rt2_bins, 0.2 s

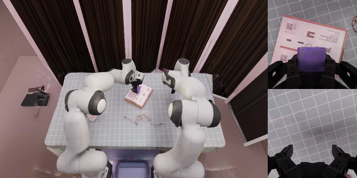R 612 -313 150, -1 0 -100, -97 23 0, 85. L 608 -17 116, -8 -24 -97, -97 24 2, 46. Camera -106 -22 1259, 53 2 -85, 5 -100 0

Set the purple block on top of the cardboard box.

0 128 128 128 127 128 127 0 125 125 116 128 128 128 238
